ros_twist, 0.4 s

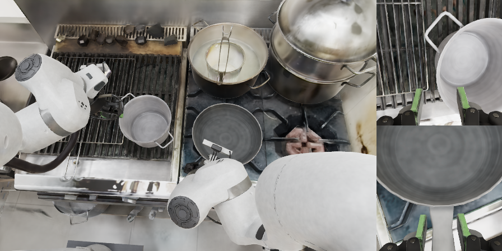R 311 -37 101, 51 -18 -84, -34 -94 -1, 37. L 457 289 174, 20 -20 -96, 1 -98 21, 42. Camera 71 -7 928, 43 6 -90, 7 -100 -3

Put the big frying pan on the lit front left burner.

right_twist: {linear: {x: 0.001, y: 0.000, z: 0.001}, angular: {x: 0.00, y: 0.00, z: 0.00}}
right_gripper: {position: 0.000}
left_twist: {linear: {x: -0.001, y: 0.000, z: -0.001}, angular: {x: 0.00, y: 0.00, z: 0.00}}
left_gripper: {position: 0.043}
